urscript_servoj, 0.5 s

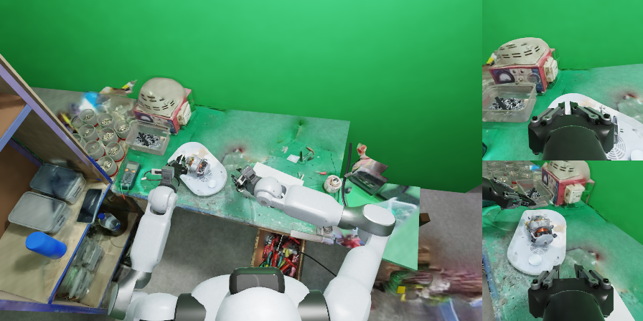R joints 2 55 -52 103 80 -42 30, 571 28 125, 61 37 -70, 66 -73 19, 30. L joints 49 -61 -19 -97 -30 40 -6, 659 256 124, 87 -13 -47, -17 -98 -5, 11. Camera 3 36 1282, 48 -3 -88, -3 -100 1
servoj([0.0315, 0.9612, -0.9103, 1.7911, 1.3930, -0.7253, 0.5289]) # right
rq_move(169) # right
servoj([0.8579, -1.0579, -0.3300, -1.6955, -0.5260, 0.7041, -0.1041]) # left
rq_move(225) # left

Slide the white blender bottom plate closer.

servoj([0.2282, 1.0569, -1.0949, 1.5812, 1.3231, -0.7023, 0.2619]) # right
rq_move(170) # right
servoj([0.5809, -0.9815, -0.0869, -1.4788, -0.7266, 0.7328, -0.1860]) # left
rq_move(226) # left
